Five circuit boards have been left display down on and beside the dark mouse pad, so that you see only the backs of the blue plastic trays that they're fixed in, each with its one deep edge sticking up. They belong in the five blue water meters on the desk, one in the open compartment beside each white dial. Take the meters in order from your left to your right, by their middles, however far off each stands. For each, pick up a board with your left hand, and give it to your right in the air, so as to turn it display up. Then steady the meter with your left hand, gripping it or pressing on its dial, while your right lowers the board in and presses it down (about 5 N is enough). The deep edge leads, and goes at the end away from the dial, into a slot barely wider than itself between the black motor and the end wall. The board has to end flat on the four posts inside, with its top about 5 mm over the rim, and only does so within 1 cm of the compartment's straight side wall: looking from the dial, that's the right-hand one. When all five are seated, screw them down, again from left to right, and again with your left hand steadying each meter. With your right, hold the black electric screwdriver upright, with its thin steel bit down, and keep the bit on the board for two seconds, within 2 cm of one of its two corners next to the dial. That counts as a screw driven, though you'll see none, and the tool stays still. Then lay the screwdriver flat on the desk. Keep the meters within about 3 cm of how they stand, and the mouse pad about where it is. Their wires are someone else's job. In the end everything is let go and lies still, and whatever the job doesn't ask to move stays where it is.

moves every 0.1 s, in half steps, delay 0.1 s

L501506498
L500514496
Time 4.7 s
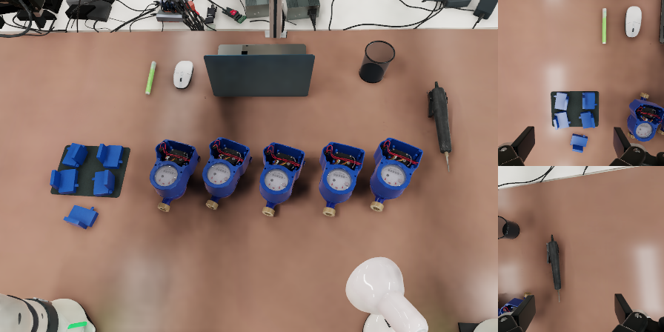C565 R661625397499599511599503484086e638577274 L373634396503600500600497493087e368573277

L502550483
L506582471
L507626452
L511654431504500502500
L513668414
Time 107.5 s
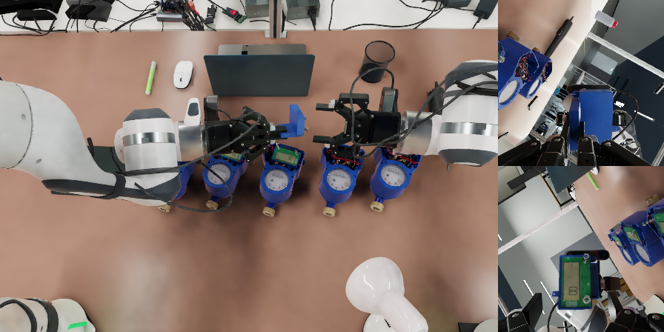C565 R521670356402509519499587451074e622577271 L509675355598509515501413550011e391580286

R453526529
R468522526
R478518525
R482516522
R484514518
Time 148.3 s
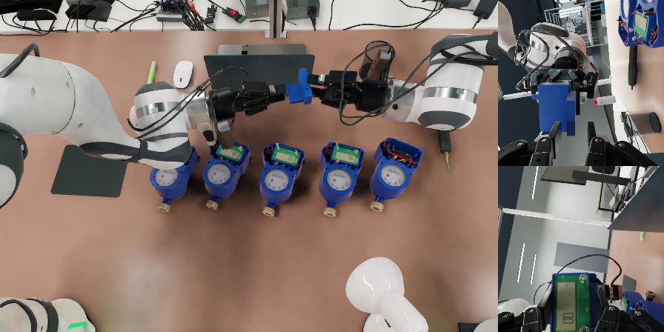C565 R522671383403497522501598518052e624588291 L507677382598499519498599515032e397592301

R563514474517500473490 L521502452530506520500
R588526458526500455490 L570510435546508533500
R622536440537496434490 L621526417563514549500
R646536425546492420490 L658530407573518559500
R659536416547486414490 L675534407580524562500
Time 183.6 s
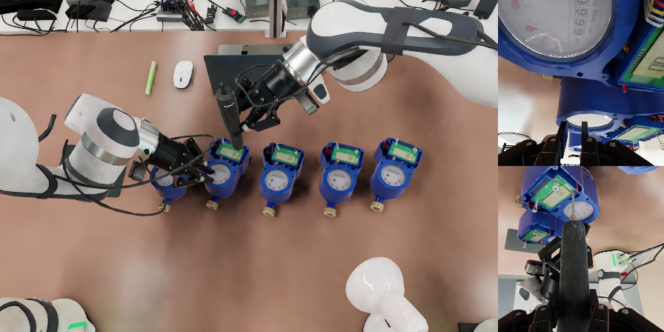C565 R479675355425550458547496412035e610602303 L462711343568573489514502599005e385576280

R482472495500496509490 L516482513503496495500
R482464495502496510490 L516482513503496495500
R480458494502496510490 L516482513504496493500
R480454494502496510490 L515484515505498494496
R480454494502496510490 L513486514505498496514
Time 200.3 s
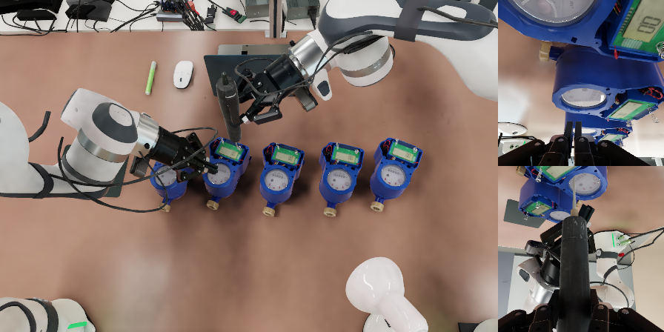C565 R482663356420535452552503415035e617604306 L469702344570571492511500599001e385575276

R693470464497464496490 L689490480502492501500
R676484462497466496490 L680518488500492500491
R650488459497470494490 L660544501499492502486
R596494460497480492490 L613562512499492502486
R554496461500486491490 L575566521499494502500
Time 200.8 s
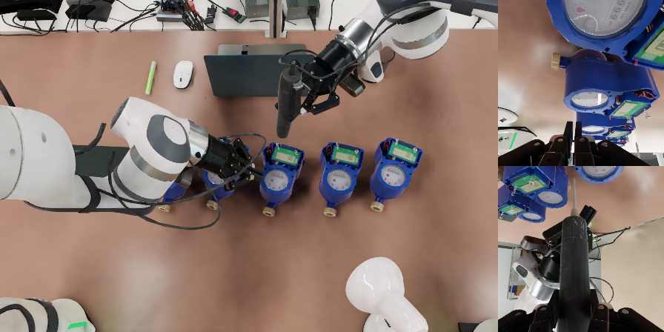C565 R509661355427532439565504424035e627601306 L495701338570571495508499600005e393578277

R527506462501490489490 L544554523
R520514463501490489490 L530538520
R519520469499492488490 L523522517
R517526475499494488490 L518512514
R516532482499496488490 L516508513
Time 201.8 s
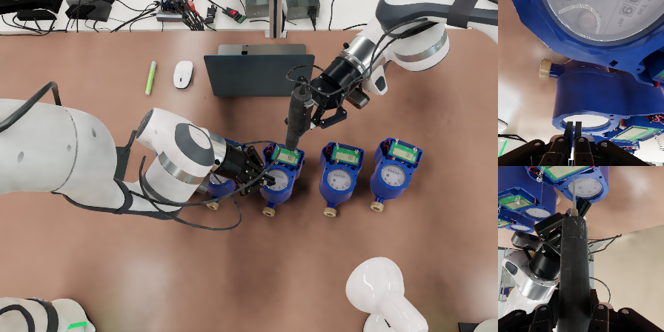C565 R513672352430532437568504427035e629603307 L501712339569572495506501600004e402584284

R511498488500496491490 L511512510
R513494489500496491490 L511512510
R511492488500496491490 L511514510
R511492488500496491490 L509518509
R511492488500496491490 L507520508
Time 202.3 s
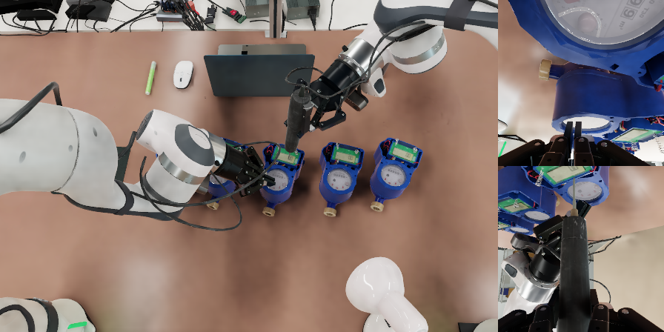C565 R512673352430532437568504427035e628603307 L501712339570571495506501600004e402584284

R513490489499496493490 L507524508
R511490492497498492490 L507524508
R507492495498500495490 L505526507
R504496497 L505526507
L505526507
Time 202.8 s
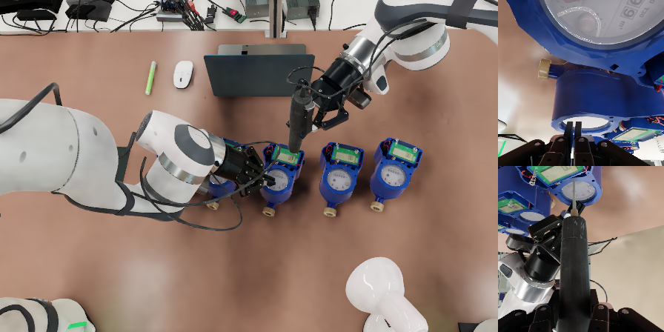C565 R514671351432535436569502428035e628602306 L501712339570571496506500600004e402584284

R502504496 L505526507
R501506498 L505526507
R501504498 L505526507
L505526507
L505526507
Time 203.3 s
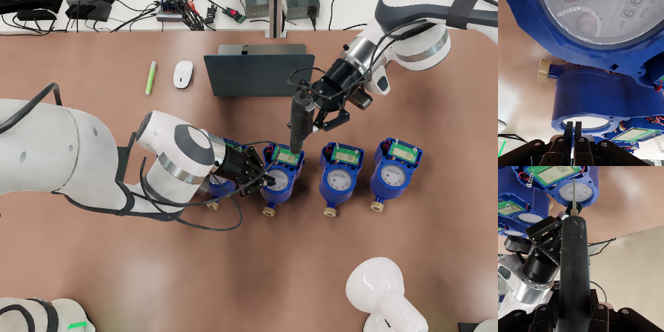C565 R514672350432535435569500428035e628601306 L501712339570571496506500600004e402584284

R496498503 L505526507
R496498503 L505526507
R499498502 L505526507
R502498501499500502490 L505526507
L505526507
L505526507
L505526507
L505526507
R502500501 L505526507
R502502501 L505526507
R500506500 L505526507
R500510500 L505526507
R498514499 L505526507
R498518499 L505526507
R499520502 L505526507
R499520502 L505526507
R498518504 L505526507
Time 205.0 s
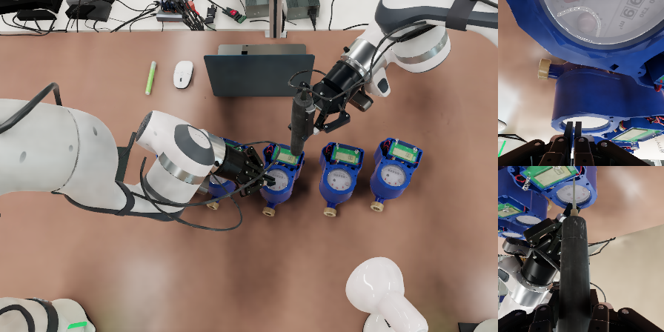C565 R515673350432535435569499428035e628602306 L501712339570571496506500600004e402584284

R496516503 L505526507
R496514503 L505526507
R496512503 L505526507
R495512504 L505526507
R495512504 L505526507
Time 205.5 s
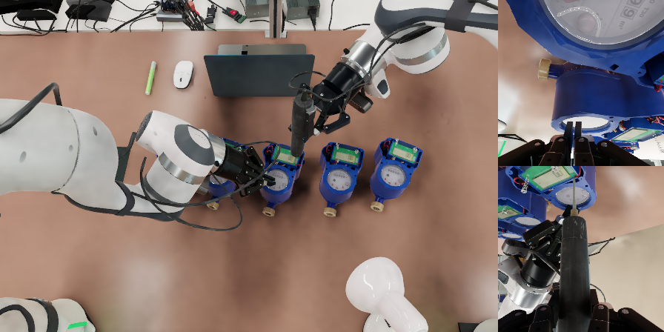C565 R515674350432534435569499428035e628602307 L501712339570571496506500600004e402584284

R495510504 L505526507
R496508503 L505526507
R496508503 L505526507
R496508503 L505526507
R496508503 L505526507
R496508503 L505526507
R496508503 L505526507
R496508503 L505526507
R496508503 L505526507
R496508503 L505526507
R496508503 L505526507
R496508503 L505526507
R496508503 L505526507
R496508503 L505526507
R496508503 L505526507
R496508503 L505526507
R496508503 L505526507
R496508503 L505526507
R496508503 L505526507
R496508503 L505526507
R496508503 L505526507
R496508503 L505526507
R496508503 L505526507
R496508503 L505526507
R496502503 L505518507
R496494503 L505512507
R496466503 L505484507
R498438504 L505456507
R512412502500498500490 L521434507
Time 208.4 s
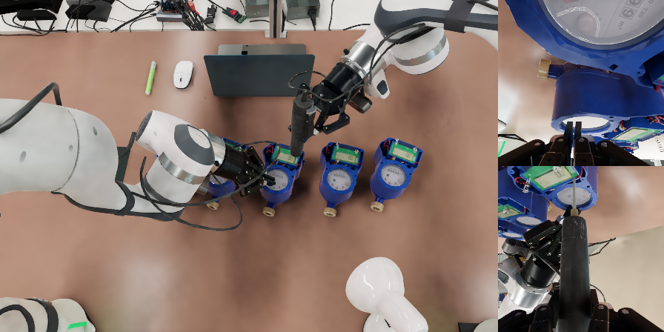C565 R514673350432534435569501428035e629602306 L501712339570571495506500600004e402583283

R530392500498494499490 L537412506503498499496
R582400495497486496490 L584424503503496499514
R625418494495480493490 L624444497503494499500
R668444494495472493490 L665472492502494501500
R692460492495468493490 L692496495501494503491
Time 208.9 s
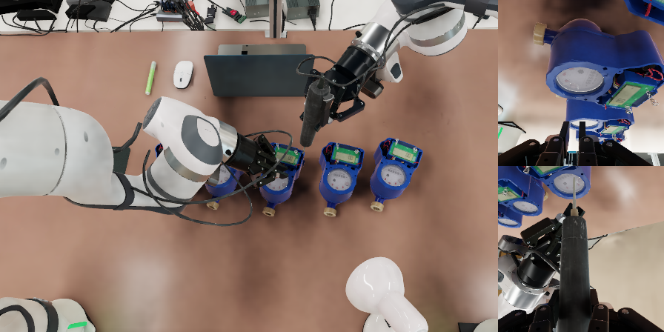C565 R527663350438535429576503435035e632600305 L514699339571570497504500600018e404584282

R675470495494470495490 L687530506501494503486
R650472495495474497490 L671554515502494501487
R593478495495482497490 L624566522
R553482494495486497490 L584566524
R524492492495492497490 L551550523
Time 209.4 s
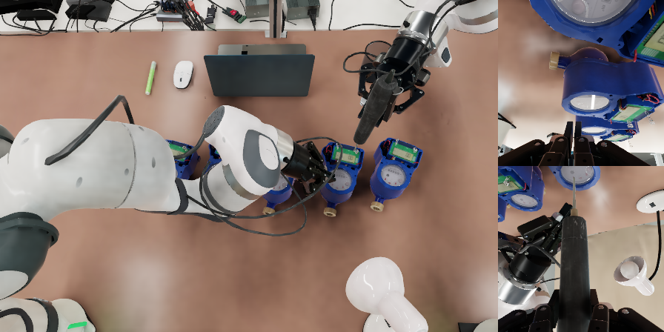C565 R552662351449535422584502446035e638601305 L539706337570571498502500600004e417594284

R514500491496494498490 L534534520
R511508492496494498490 L525518513
R510516494496496498490 L520510508
R507520495 L517506507
R507524495 L515506506
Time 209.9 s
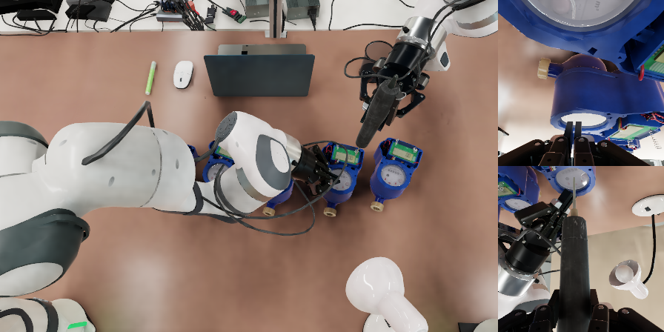C565 R553667350450534420585502447035e639603307 L541711339569572499501501600004e422599287

R507520495 L515508506
R508518493 L515508506
R506508492498498495490 L515510506
R507498490498498495490 L514510507
R507490490498498495490 L512512507
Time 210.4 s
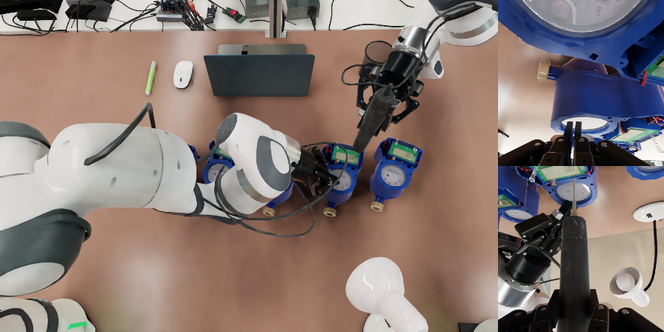C565 R553673351450533420585502447035e639606309 L541712339569572499501500600004e422600287

R509486491498498495490 L512516507
R509486491 L511518506
R509486491 L511522506
R509486491 L511524506
R509486491 L509528505
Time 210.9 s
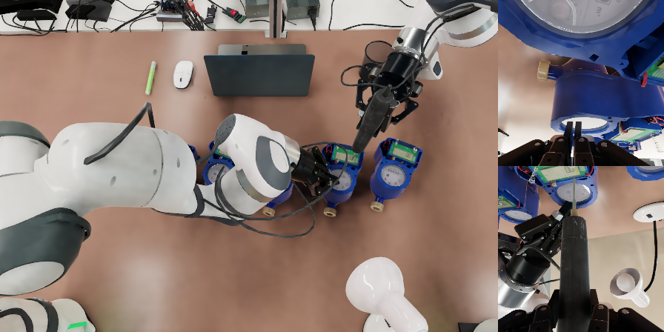C565 R553673351450533420585502448035e639606309 L541712339570571499501500600004e422600287

R509486491 L509528505
R507490495 L509530505
R505494496 L509530505
L509530505
L509530505
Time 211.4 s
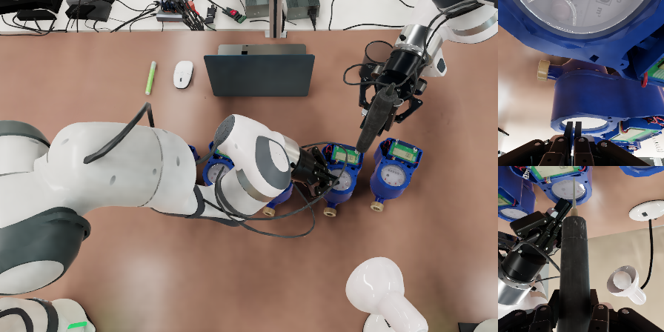C565 R554671350451534420586500448035e638604308 L541712339570571499501500600004e422600287

R499504497 L509530505
L509530505
L509530505
L509530505
R496498503 L509530505
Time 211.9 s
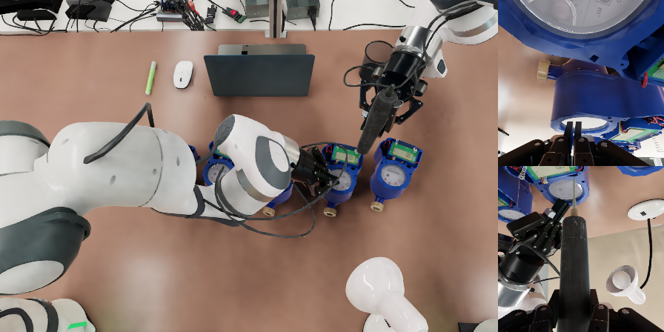C565 R554671349452534419586499449035e638604308 L541712339570571499501500600004e422600287

R496498503 L509530505
R496500503 L509530505
R494500503 L509530505
R494500503 L509530505
R494500503500500500490 L509530505
R494500503 L509530505
R494502503 L509530505
R495504504 L509530505
R495508504 L509530505
R498512504 L509530505
R498516504 L509530505
R499520502 L509530505
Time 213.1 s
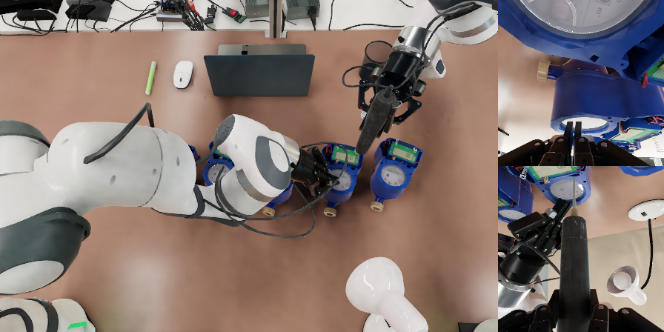C565 R554672349452534419586500448035e638604308 L541712339570571499501500600004e422600287

R501522503 L509530505
R501524503 L509530505
R502524501 L509530505
R502520501 L509530505
R502518501 L509530505
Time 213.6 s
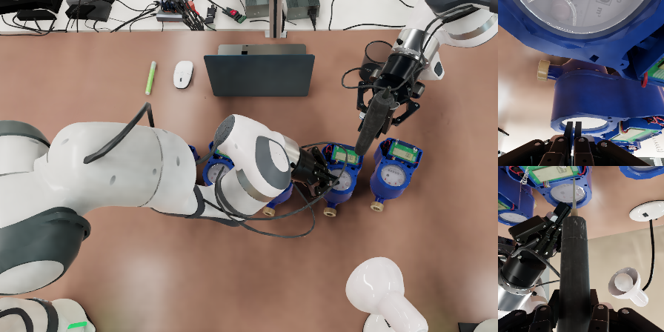C565 R553674350451534420585499448035e638605308 L541712339570571499501500600004e422600287

R503514499 L509530505
R503514499 L509530505
R503512499 L509530505
R503512499 L509530505
R503512499 L509530505
R503512499 L509530505
R503512499 L509530505
R503512499 L509530505
R503512499 L509530505
R503512499 L509530505
R503512499 L509530505
R502512501 L509530505
R502512501 L509530505
R502512501 L509530505
R502512501 L509530505
R502512501 L509530505
R502512501 L509530505
R502512501 L509530505
R502512501 L509530505
R502512501 L509530505
R502512501 L509530505
R502512501 L509530505
R502512501 L509530505
R502512501 L509530505
R502512501 L509530505
R502512501 L509530505
R502512501 L509530505
R502512501 L509530505
R502504501 L509522505
R502498501 L509516505
R502470501 L509488505
R504440502 L509460505
R517416502500496500490 L524438506
R533392502500494500490 L540418505500502500496
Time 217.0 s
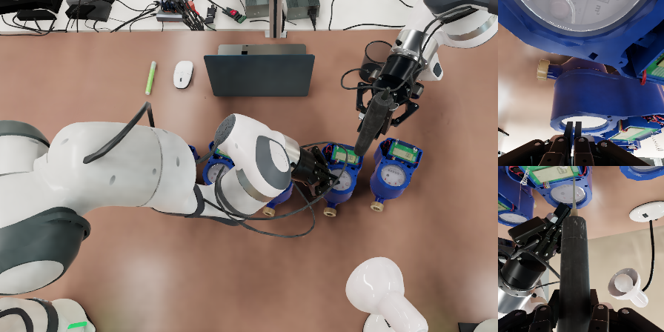C565 R553672349452534419586500449035e638605308 L541710339570571499501500600004e422600287

R580398503501486498490 L584428508500510500514
R620414504499480497490 L623448506500518500500
R655438507499474497490 L656480512500522500500
R673454510497470501490 L679510520500524500491
R653466510497472505490 L664546523501520498486
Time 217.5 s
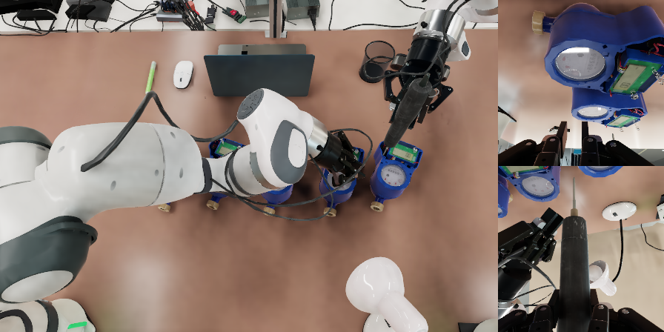C565 R575663349466537413593497462035e640604308 L559698339569572491512501599018e426606286

R624472513496476507490 L643568525503516499486
R573480511496486507490 L599570523503508499500
R537484508497492505490 L566558517
R513492505497494505490 L541538512
R508498502497496505490 L526520507
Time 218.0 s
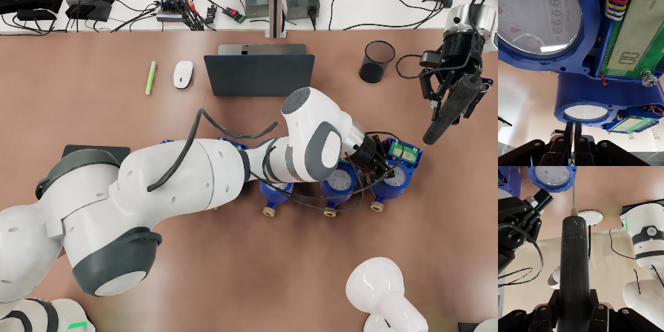C565 R590664350473535410596497471035e644608310 L575710342569571487518500598004e437625289

R504504502498496504490 L517508507
R504508502 L512506504
R501514503 L510508503
R500516504 L508510502
R499512502 L506512501
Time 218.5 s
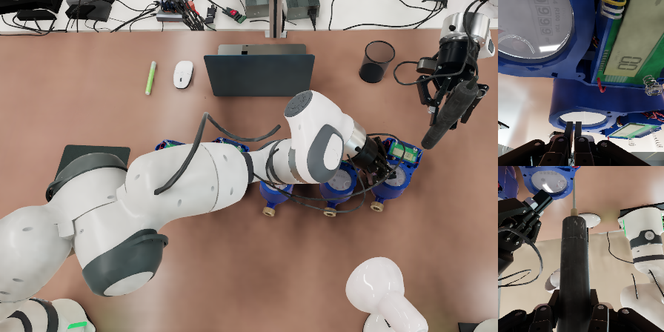C565 R591669350475534410596497472035e644610311 L576711342569571487518500598004e438629290

R499508502 L505514503
R500500500 L505514503
R501492498 L505514503
R501486498 L505516503
R501482498 L504518502
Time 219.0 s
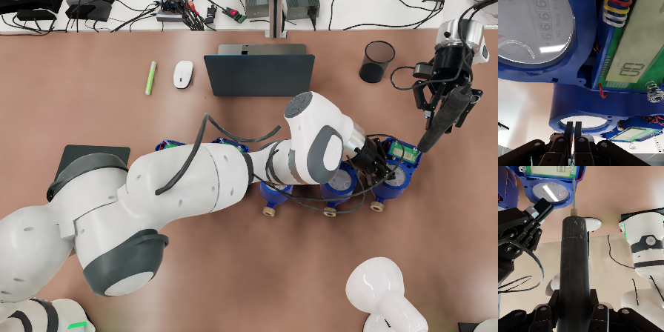C565 R591673351475534409596497472035e644612312 L576712342569571487518500598004e438629290

R501482498 L504522502
R501482498 L503524504
R501482498 L501526503
R501482498 L501530503
R501482498 L501530503
R501482498 L501530503
R501484498 L501530503
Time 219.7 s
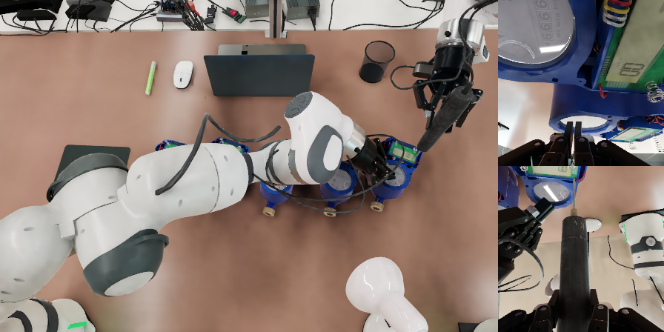C565 R591672351475535410596498472035e644612312 L576712342569571487518500598004e438629290

R499488497 L501530503
R499494497 L501530503
L501530503
L501530503
L501530503
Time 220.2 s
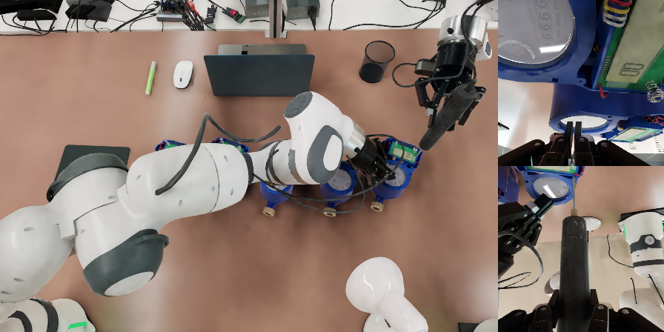C565 R591671351475535410596498472035e644611312 L576712342569571487518500598004e438629290

L501530503
L501530503
L501530503
R496502498 L501530503
R496502498 L501530503
R496502498 L501530503
L501530503
L501530503
R500504500 L501530503
R500506500 L501530503
R499508502 L501530503
R499512502 L501530503
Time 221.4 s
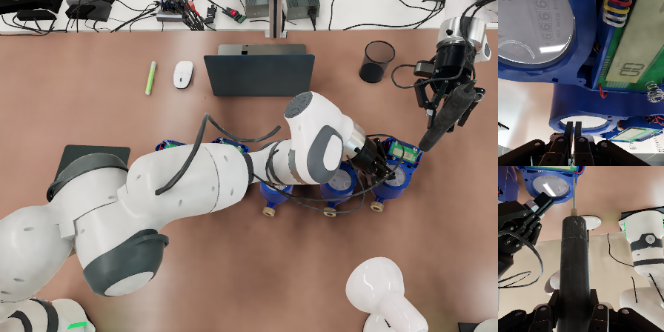C565 R591671350475534409596498473035e644611312 L576712342569571487518500598004e438629290

R499516502 L501530503
R498520504 L501530503
R498522504 L501530503
R497524505 L501530503
R497522505 L501530503
R497520505 L501530503
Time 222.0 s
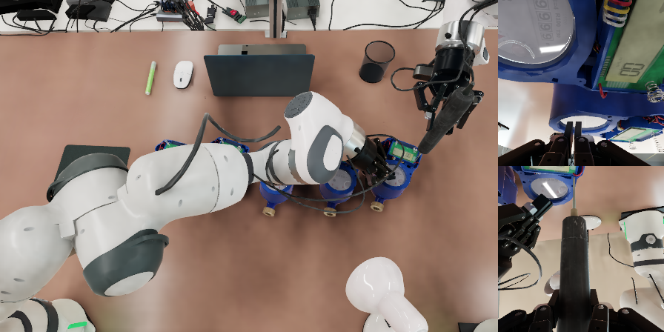C565 R591673350474533409596498472035e644612312 L576712342569571487518500598004e438629290

R497516505 L501530503
R499514506 L501530503
R499512506 L501530503
R499512506 L501530503
R500510504 L501530503
R500510504 L501530503
R500510504 L501530503
R500510504 L501530503
R500510504 L501530503
R500510504 L501530503
R500510504 L501530503
R500510504 L501530503
R500510504 L501530503
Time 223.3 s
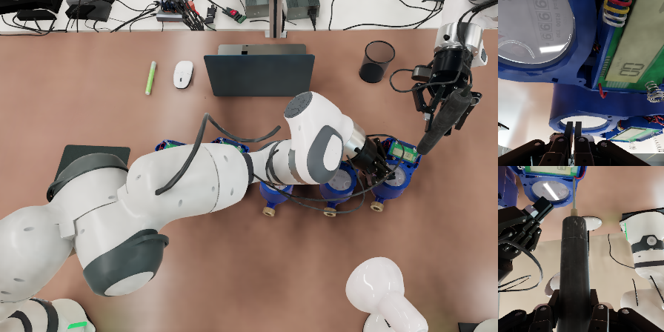C565 R591674350475533409596498472035e644612312 L576712342569571487518500598004e438629290

R500510504 L501530503
R500510504 L501530503
R500510504 L501530503
R500510504 L501530503
R500510504 L501530503
R500510504 L501530503
R500510504 L501530503
R500510504 L501530503
R500510504 L501530503
R500510504 L501530503
R500510504 L501530503
R500510504 L501530503
R500510504 L501530503
R500510504 L501530503
R500510504 L501530503
R500510504 L501530503
R500504504 L501524503
R500498504 L501516503
R502472505 L501492503
R502448505 L498468504
R512440515514500499490 L484448518
R523432521523500499490 L469430533
R549460539548498494490 L433428562
R569488554566498490490 L403434587
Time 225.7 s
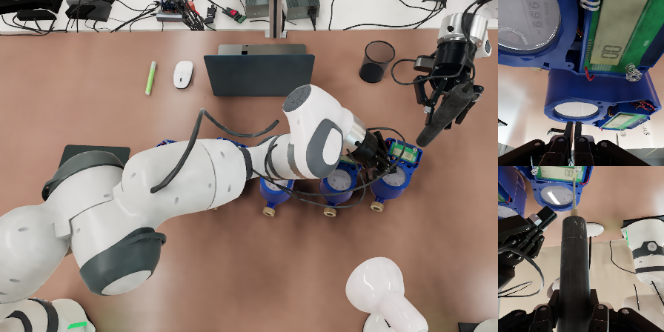C565 R592671355474545414596502472035e643607308 L574705347570570489517498599004e436625291

R586516563583496487490 L384444595
R595532559590494484490 L382450592496506503496
R602542551592492480490 L410462559497506501514
R605548541591492478490 L439474529
R606562535591492473490 L470486500
